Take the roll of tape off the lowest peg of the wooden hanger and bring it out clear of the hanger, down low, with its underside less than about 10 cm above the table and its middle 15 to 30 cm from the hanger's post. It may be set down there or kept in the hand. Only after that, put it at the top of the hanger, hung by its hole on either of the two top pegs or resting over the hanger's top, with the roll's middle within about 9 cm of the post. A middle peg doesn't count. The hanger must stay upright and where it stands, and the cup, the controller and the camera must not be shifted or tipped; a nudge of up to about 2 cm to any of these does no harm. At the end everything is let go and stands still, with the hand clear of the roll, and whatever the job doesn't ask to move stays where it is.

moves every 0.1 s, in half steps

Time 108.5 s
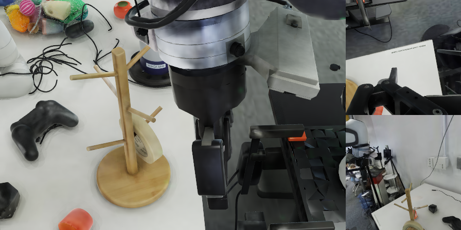C547 R516609325515596478484480403087e617518376

R492520522509508508500
R484540545518516516500
R484538545518516516500
R487546558522518521500
R484548568525522526500
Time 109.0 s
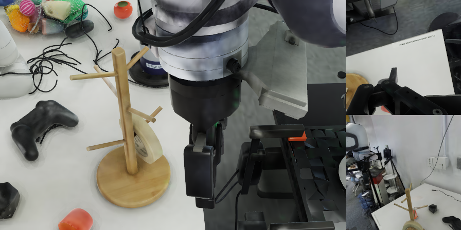C547 R513615331508598484478486403087e618519375

R488540563524520524500
R488544570525522526500
R485548575528524529500
R488540565525520526500
R487544571527522528500
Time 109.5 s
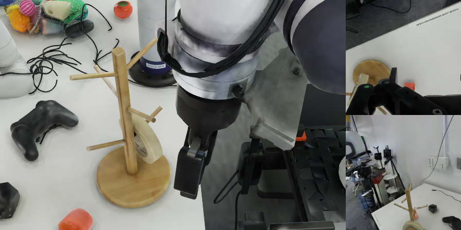C547 R509625341493600498467496406087e623520373

R484546574528522529500
R486538567524520524500
R486542569525520526500
R482546575528522529500
R483536566524520524500
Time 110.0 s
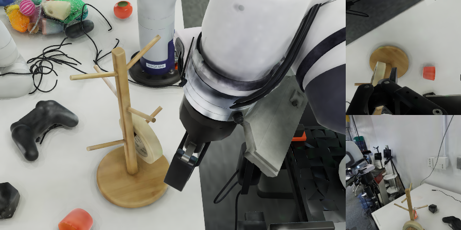C547 R506634352480597515455504411087e624521367

R484542571527522525500
R481544573527522528500
R481538563524518524500
R482546565524520524500
R479550567525522526500
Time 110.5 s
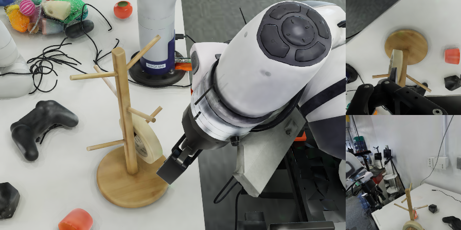C547 R503642363469589532443510418087e621522357

R479542557522518521500
R480546556522518521500
R481540553519518521500
R479538552519516521500
R483528544515512516500
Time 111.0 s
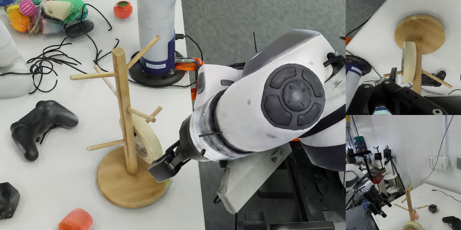C547 R501651372464581546432512427087e613525344

R484518541517510515500
R483512534515508513500
R481508530515506513500e482532441
R480504526514504515500
R478502524513504513500
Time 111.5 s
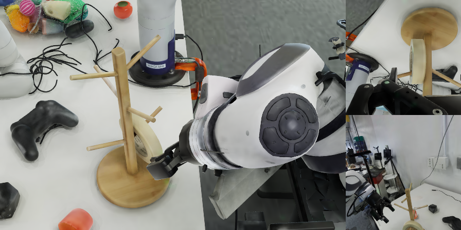C547 R500655377463576553427512432087e608530335

R479500522511504511500
R478500520511504511500
R476500518511502511500
R478498514510500510500
R480494510508500507500
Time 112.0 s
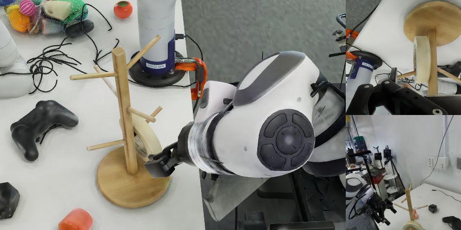C547 R499657380462573558425512435087e606533329

R482492506506498505500e495512484
R482492504504498505500
R484494502504498505500
R484494502
R486494501
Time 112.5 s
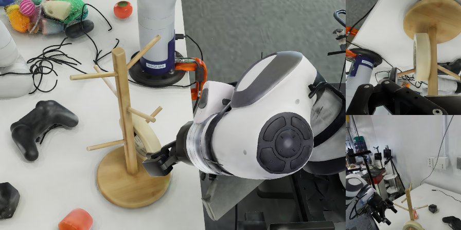C547 R498656381461571559425512435087e606534328

R490496500
R494498499
hold
hold
hold
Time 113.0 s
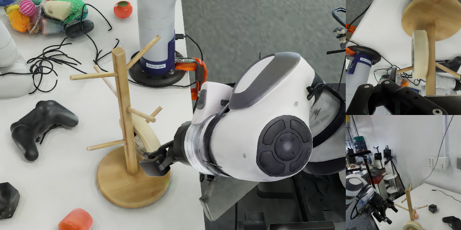C547 R497656381460570559425512435087e605535327

hold
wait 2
R497518512
R490534523498498501500
R482552539497498502490
R477556548500498503490
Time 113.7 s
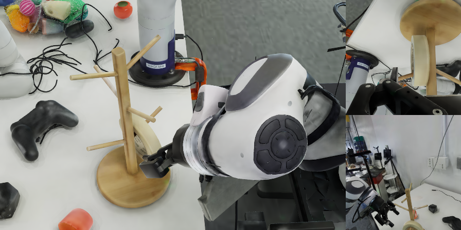C547 R496661383459572557426510434081e599538323

R477548546502498503492
R474538538502498503493
R474530528504498505493
R475524520504498505494
R475518514
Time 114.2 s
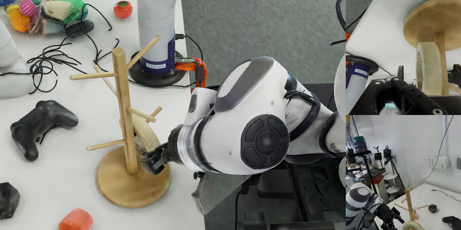C547 R494670390459572556426510434069e587548315

R476514511502498503494
R476510508502498503494
R478508507
R478506504
R480506503501500504495
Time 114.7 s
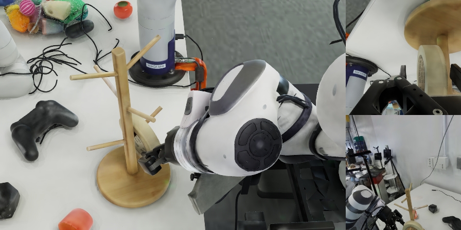C547 R493673392459571557426511434063e583553313

R478506502501500504495
R480502500501498504492
R482498499501498504495
R482496499499498506490
R482494496499500506494
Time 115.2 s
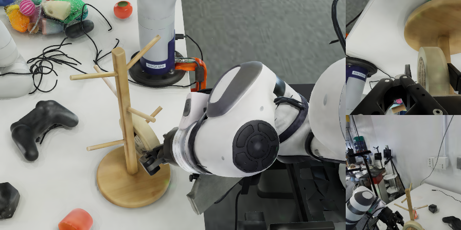C547 R492674393459571557426511433050e581556312

R484494495
R484492495
R486494495
R490494497
R494496499
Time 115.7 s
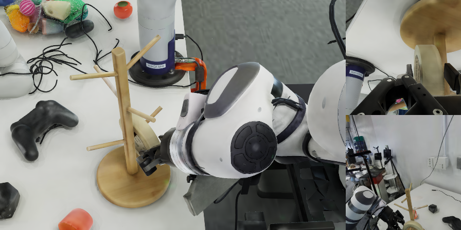C547 R490674392458571557426510433048e581556311

R498496501
hold
hold
R503500500500500500460
R503500500502498499460
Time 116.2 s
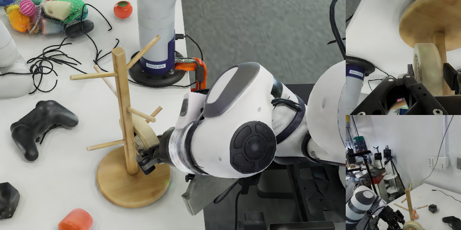C547 R490674393457570557426509434040e581557311

R503500500500498497460
R503500500500498497464
R503500500500498497472
R503500500500500497472
R503500500500500497472
hold
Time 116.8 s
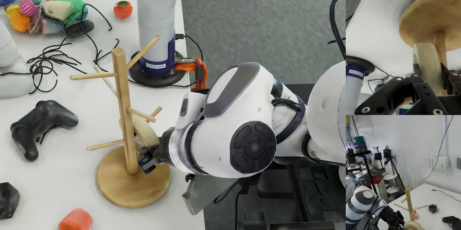C547 R490674393457570557426509433028e581557311

hold
hold
hold
hold
hold
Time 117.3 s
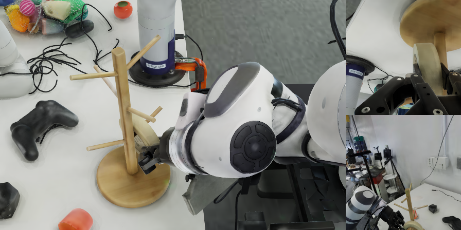C547 R490674393457570557426510433028e581556311

hold
hold
hold
R506480501
R511460504
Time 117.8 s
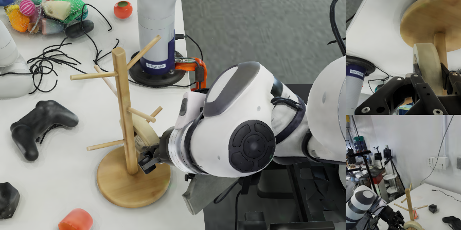C547 R490673393458571557426510434028e582554313

R525444516
R543436522
R561438533488500491490
R574440539478500482490
R581458546470502475490
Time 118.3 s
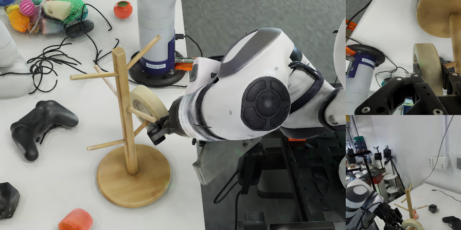C547 R495661399459572557426510434028e588544319

R588480545463502468490
R574506526463502473490
R566524517465500474490e522408681
R555528513470500478490
R544518517476498483490
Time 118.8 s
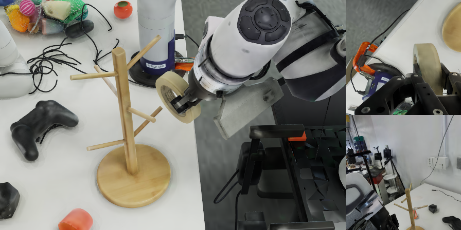C547 R510660410476588541425510435028e593521354

R532510515483498488490
R521502514487498490490
R514496512489500493490
R507490509492500496490
R503486508493500498490
